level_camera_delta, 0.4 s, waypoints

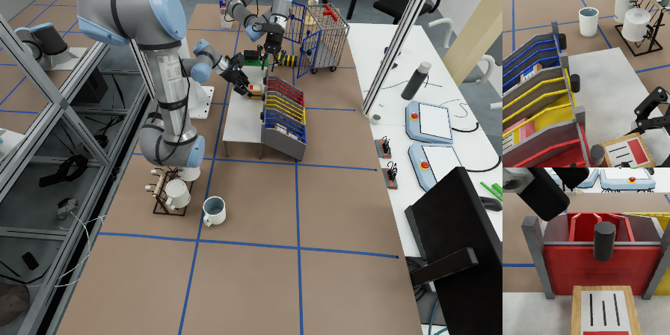R -5 834 1042, 70 71 -5, -8 0 -100, 55. L 74 726 1067, -22 76 -61, -94 0 34, 45. Camera 1007, 0 82 57, 100 0 0

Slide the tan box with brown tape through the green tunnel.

R498500500500501500526 L492524478500500500501
